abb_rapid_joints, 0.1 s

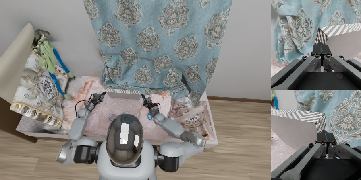R joints -31 45 -41 86 51 24 10, 597 -76 204, 84 54 -7, 54 -84 -4, 0. L joints 61 -54 -22 -81 -35 -10 31, 597 267 214, 85 -52 -5, -52 -85 3, 0. Camera -117 -31 1390, 54 1 -84, 6 -100 3
T_ROB_R: MoveAbsJ [-30.8,44.8,-40.6,86.0,51.1,23.8,9.6], vmax, fine, tool0;
T_ROB_R: g_MoveTo 0.0;
T_ROB_L: MoveAbsJ [60.6,-54.3,-22.2,-80.6,-35.3,-10.5,30.8], vmax, fine, tool0;
T_ROB_L: g_MoveTo 0.0;

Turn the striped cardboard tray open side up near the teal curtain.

T_ROB_R: MoveAbsJ [-29.8,47.2,-40.4,82.3,50.6,25.2,8.2], vmax, fine, tool0;
T_ROB_L: MoveAbsJ [56.2,-55.8,-20.0,-75.6,-34.5,-11.6,33.5], vmax, fine, tool0;
